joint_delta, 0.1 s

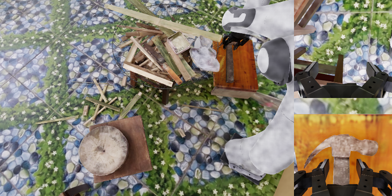R joints -19 24 -37 -117 19 133 -52, 340 -756 143, -2 3 -100, -87 -49 0, 48. L joints -1 -41 -1 -154 1 111 44, 322 274 317, -2 2 -100, -100 2 2, 85. Camera 321 63 987, 24 -30 -92, -80 -60 -2

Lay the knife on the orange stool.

R529449470503459454527499
